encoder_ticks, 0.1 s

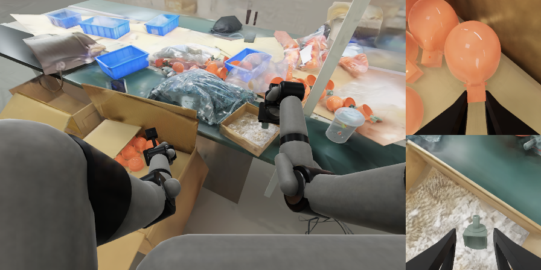R joints -17 -15 13 -85 -11 71 -1, 656 -190 55, 52 -3 -86, -14 -99 -5, 39. L joints -15 -13 28 -48 -11 17 9, 616 265 -115, 63 28 -73, 39 -92 -1, 18. Torso joints 591. Base. Camera 65 62 581, 69 0 -72, 0 -100 0
1860,1877,2193,1086,1919,2857,2032,39,1883,1901,2363,1506,1928,2246,2146,18,591,0,0,2048

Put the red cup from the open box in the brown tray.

1901,1892,2161,959,1926,2898,2024,44,2044,1857,2310,1209,1873,2322,2098,0,591,0,0,2048
